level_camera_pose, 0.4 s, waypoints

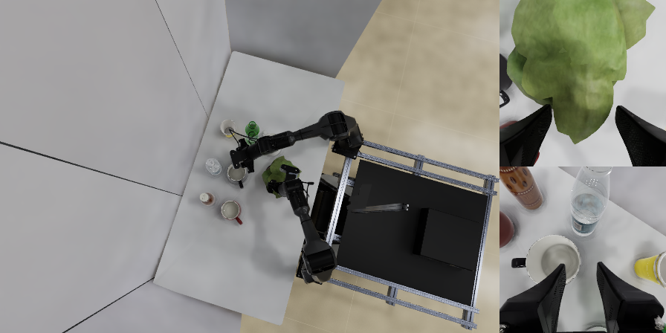R -58 1222 247, -54 84 -9, -28 -8 96, 38. L 128 1248 119, -11 99 4, 95 12 -30, 77. Camera 1351, -1 98 18, 100 1 0
R485805312446584491472492596038 L532812280489599504595512470077

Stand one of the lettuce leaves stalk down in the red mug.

R485806312447584491472492596038 L532812281489599504595512472072
